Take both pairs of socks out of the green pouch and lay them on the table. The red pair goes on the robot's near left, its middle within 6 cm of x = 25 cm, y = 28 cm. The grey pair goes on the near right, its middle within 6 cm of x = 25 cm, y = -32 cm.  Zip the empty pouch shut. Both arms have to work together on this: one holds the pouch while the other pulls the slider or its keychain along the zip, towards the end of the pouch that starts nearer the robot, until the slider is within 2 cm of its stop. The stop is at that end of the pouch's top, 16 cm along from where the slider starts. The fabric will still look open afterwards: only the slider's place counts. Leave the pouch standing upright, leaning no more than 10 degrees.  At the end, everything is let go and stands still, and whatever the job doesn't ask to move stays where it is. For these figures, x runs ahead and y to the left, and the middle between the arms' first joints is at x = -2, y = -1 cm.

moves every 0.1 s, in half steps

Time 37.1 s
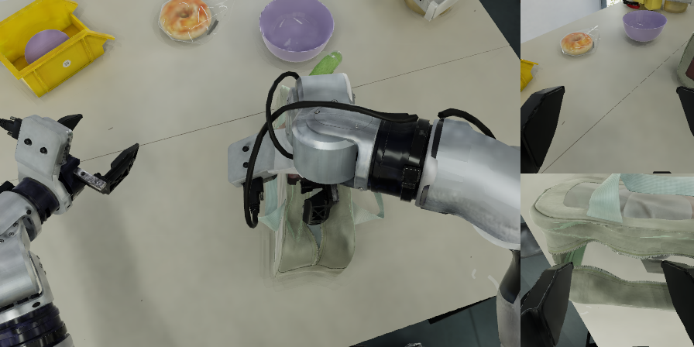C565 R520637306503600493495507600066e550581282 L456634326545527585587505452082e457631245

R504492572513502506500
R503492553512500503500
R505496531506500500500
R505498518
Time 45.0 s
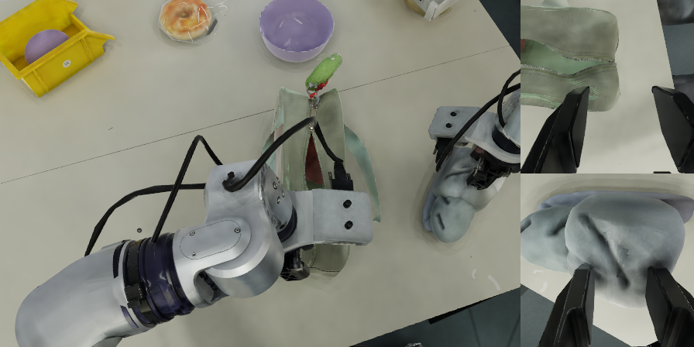C565 R582658321501600498546501589033e584592280 L517634286533594500500500400045e469597262

R496514501 L512506503496500505500
R498508501 L507500506
R498504501 L502496507
L503496505
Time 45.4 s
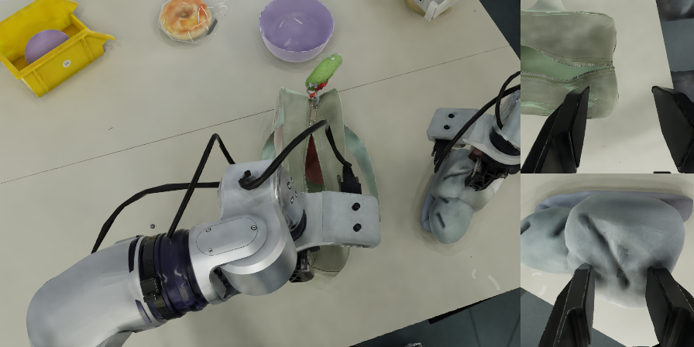C565 R581659321501600498545501589033e584593281 L518635285529596498498498400045e471596263

R498504499 L503494505
R498504499 L503494505
L503494505
L503496505
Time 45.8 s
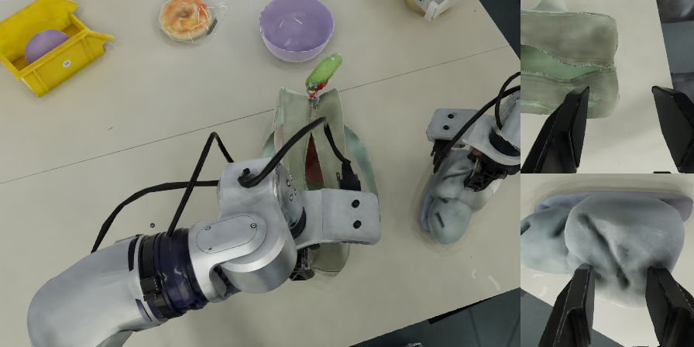C565 R581660321501600498546502589033e584593281 L518635286530595498499498400045e471596263

hold
hold
hold
hold
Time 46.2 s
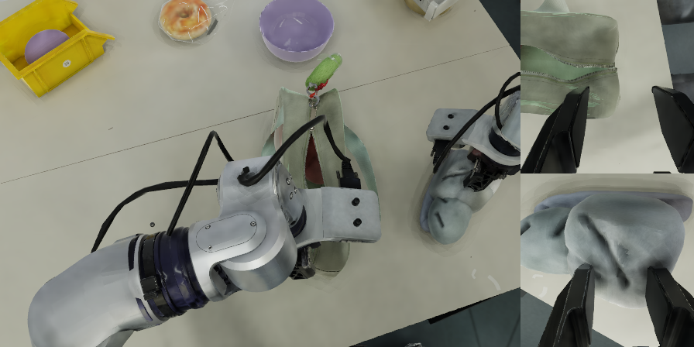C565 R581660321500600498546502589033e584593281 L519634286531595498500498400045e472597263

R500500500500500500534 L506520502485504500500
R500500500500500500534 L510540501473504500500
R500496500500500500527 L512558501477504501500
R500494500500500500508 L512566503489500501500
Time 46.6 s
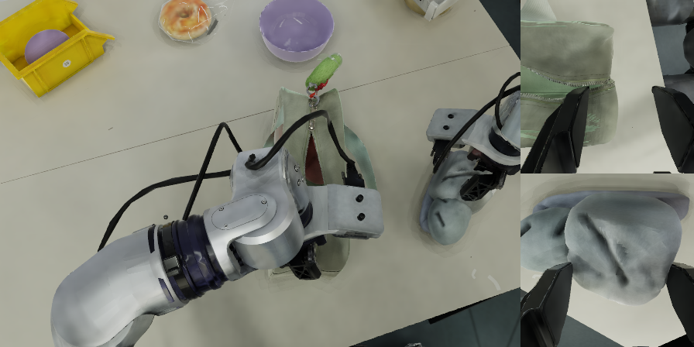C565 R581660321500600498546501589065e584593281 L521641286531594486497486401045e474600265

R500476500 L512562501
R502462501 L512556501e507524506
R505450497 L506540502e505512504
R510446495 L506530493
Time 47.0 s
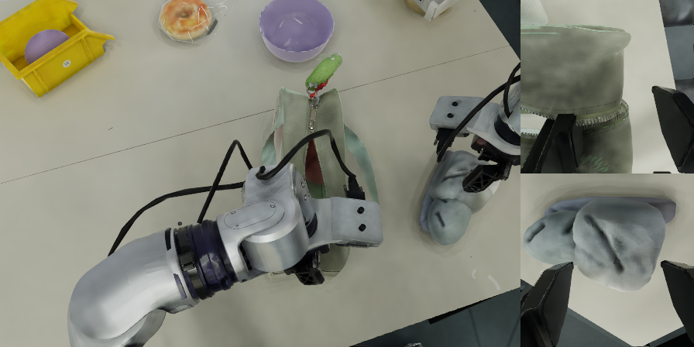C565 R580652322498600499546501589065e584590279 L523650287531594487498487401045e475604266

R510456495 L503516497
R510470495 L501510496
R512486495 L499506496
R509494497 L499504496
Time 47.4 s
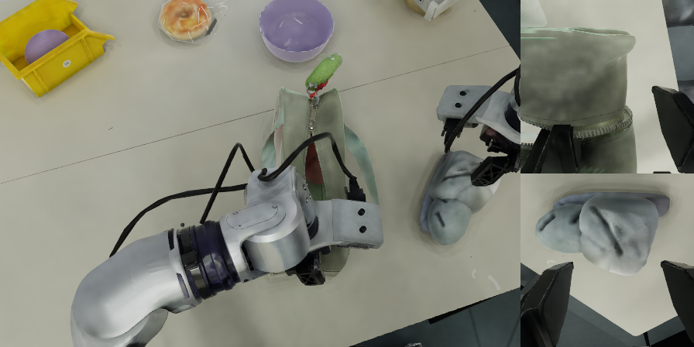C565 R580648321499600498546502589065e584588278 L523651287531594487497487401045e476605266

R509498498 L499504496
R506498500 L500504494
R506498500 L501504496
R506498500
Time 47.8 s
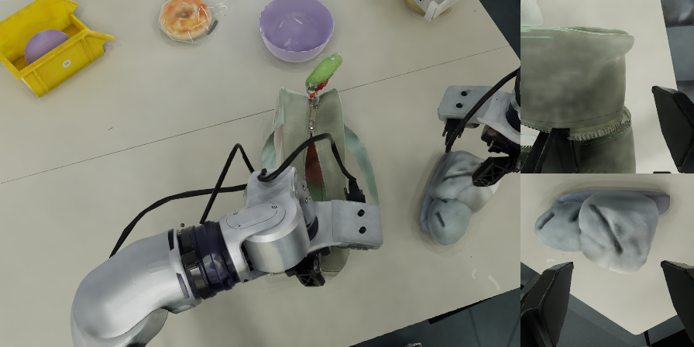C565 R580648321499600498546502589065e584588278 L523651286531594486498486401045e476605266

R504498499
R504498499
hold
hold
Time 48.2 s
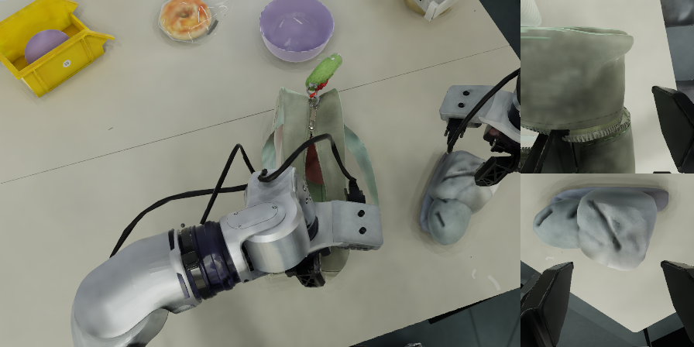C565 R581647321500600498546501589065e584588278 L523651286531594486498486401045e476605266

hold
hold
R500500500500500500467 L500500500500500500460
R500500500500500500467 L500500500500500500460
R500500500500500500481 L500500500500500500469
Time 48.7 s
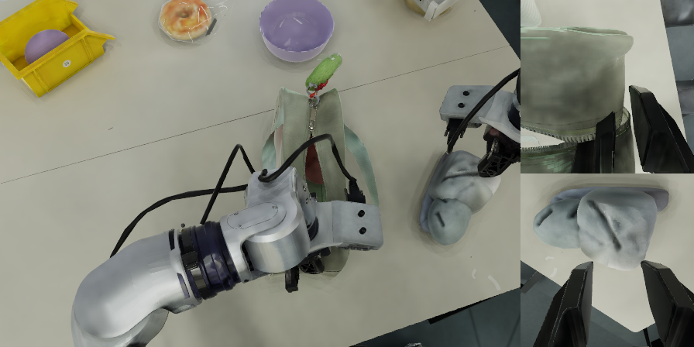C565 R581647321500600498546501589035e584588278 L523651286531594486498486401008e476605266

L500500500500500500489
L499500502500500500495
L499500502502500501495
L500500500500500500495
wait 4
L491502502516500501495
L480504504532498499495
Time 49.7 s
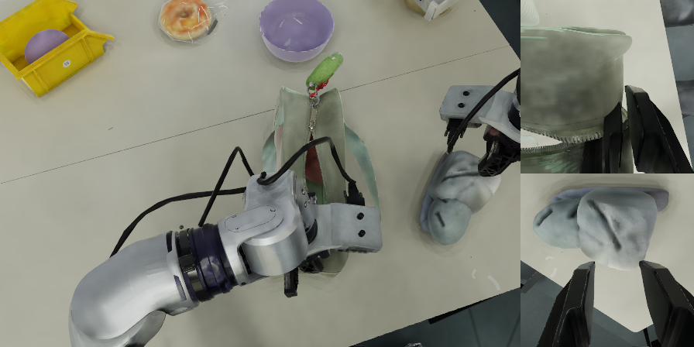C565 R581647321500600498546501589033e584588278 L523652286531594489497489401005e474606266

L473506507544498500495
L469506514548494502495
L468504518549494502495
L467502519549492502495
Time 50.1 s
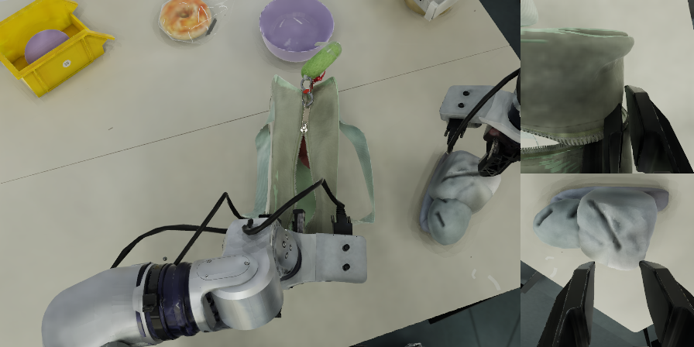C565 R581647321500600498546501589033e585588278 L519653285532594512497514401005e467611262

R485484502509500517500 L460500515541490502495
R470468504517500534500 L457496510531488501496
R455458503522500546500 L450492506518486501496e463496470
R444456506523496549500 L449490504512484501496e463488468
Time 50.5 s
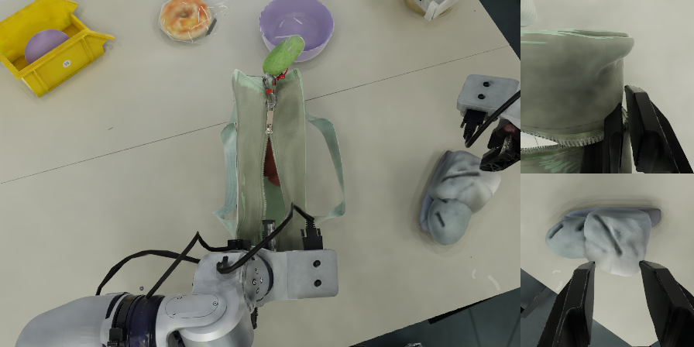C565 R578642321482598508548501588033e590587273 L509654286528592529505528404004e461614257

R441458510525498549500 L451492496506484500496
R436460512527498550500 L454494493505486497496
R428466516527500550500 L456494495497484497496
R423468521529502550500 L463490499489486495496
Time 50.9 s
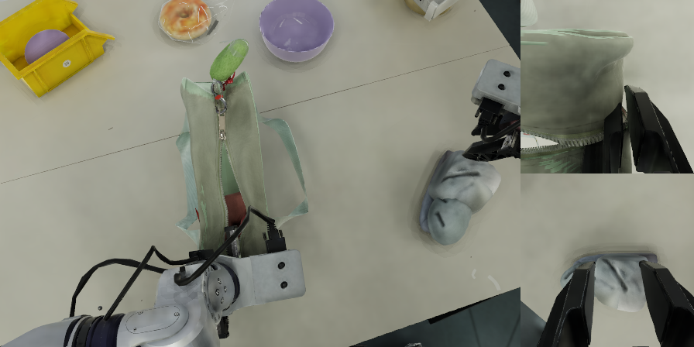C565 R570636323457587524550501587033e595589267 L501654284525592530515526405004e455612251

R418468524529502550500 L476490497476488491496e485460481
R418468522529504550500 L475490499469486491496e491454487
R418466524529504550500 L481494494462486489496
R420466524529506550500 L481498492460488488496
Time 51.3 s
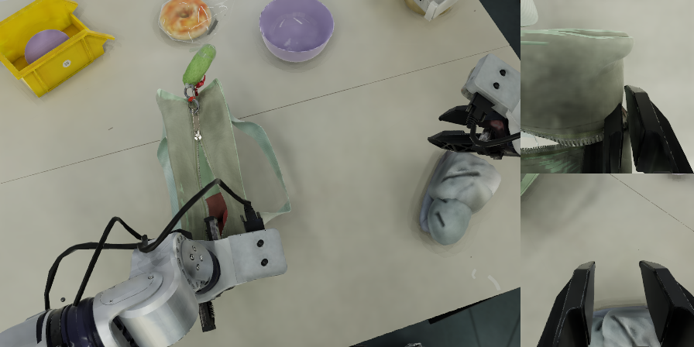C565 R559633327437567539553500585033e598591264 L497652283529595513524506403004e453606249

R427466522528506548500 L478496496465488492496
R434466520525506543500 L479494502471488493496
R452472515518504532500 L482496503480490496496
R466478511512504524500 L485498502484492497496
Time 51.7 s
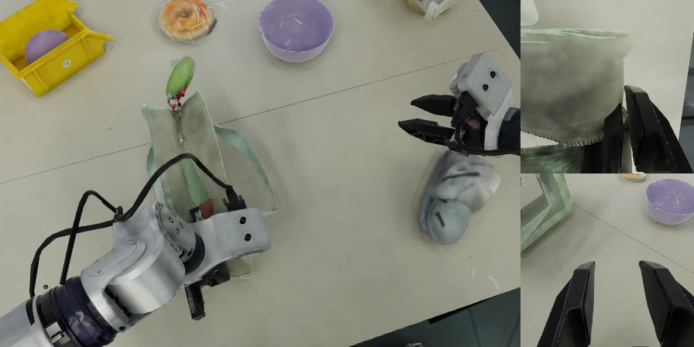C565 R550629330427547549556500583033e598592265 L494651283533594499529489405004e454603249

R477486506506502516500 L490500499492496500496
R485490502503500509500 L492502500
R491494502500500506500 L494502498
R492496500 L494502498
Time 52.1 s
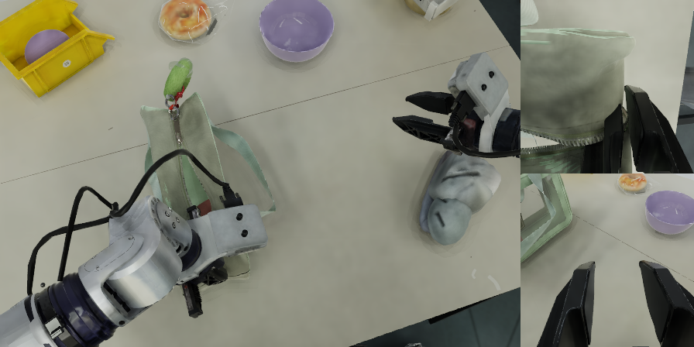C565 R548628331425544550556500583033e598592265 L494651283533594497529487405004e454603249

R494496500 L496502499
R494496500 L496502499
R494496500 L496502499
R494494500 L496502499
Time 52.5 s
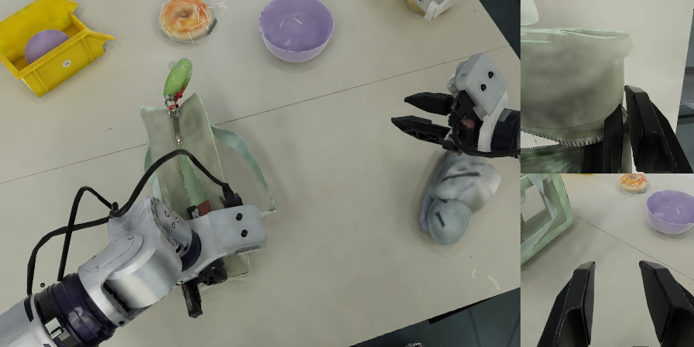C565 R548628331425543550556502583033e598592265 L494651283533594497529487405004e454603249

R496494501
hold
hold
hold
hold
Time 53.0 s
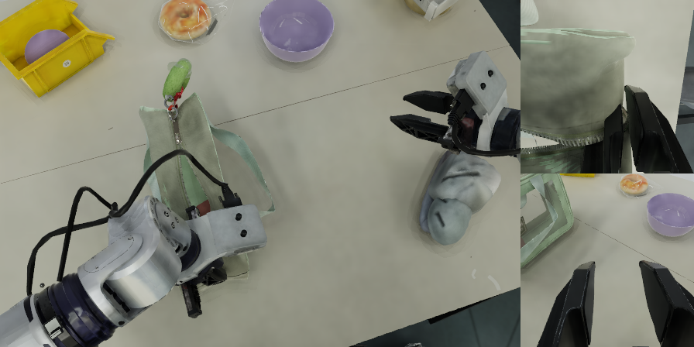C565 R548628331424542550556502583033e598592265 L493651283533594497530487405004e454603249

L498500499500500500540
L500500500500500500540
L503498503501502498540
L505496504501502498531
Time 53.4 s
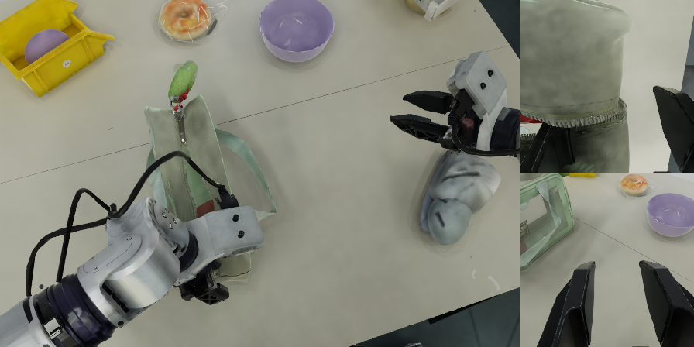C565 R548628331424542550556502583033e598592265 L493652283533594496531486406053e454603249

L505496504502502499518
L501496502502500501507
hold
hold
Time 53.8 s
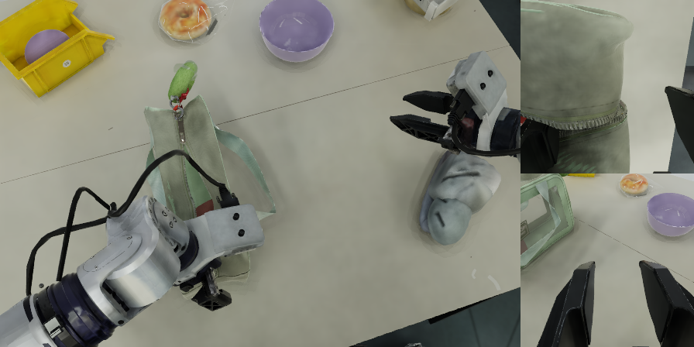C565 R548628331425542550556502583033e598592265 L493652283533594497531486406065e454603249

hold
hold
L498488499
L494476500
L481446501
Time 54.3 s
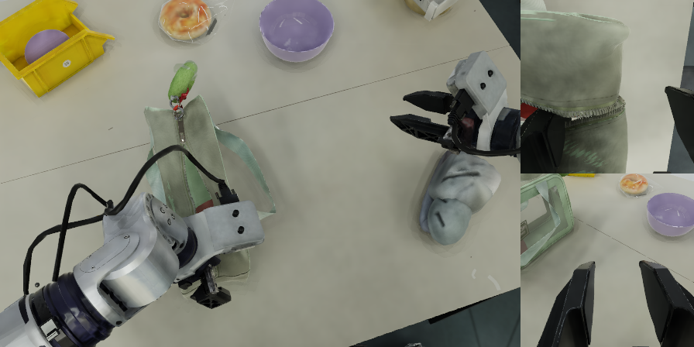C565 R548628331425542550556502583033e598592265 L492648283533594497530487406065e454600249

L470424502
L469436533499500518500
L477460558498502535500
L479482571499500546500
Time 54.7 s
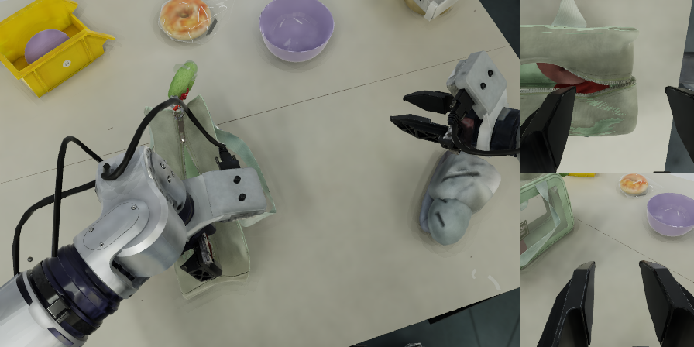C565 R548628331425542550556502583033e598592265 L490637290521598497528491404065e460592252

L471490571501494544500
L474496553502494534500e558470530
L478496539501494525500e547472518
L482500518499494512500
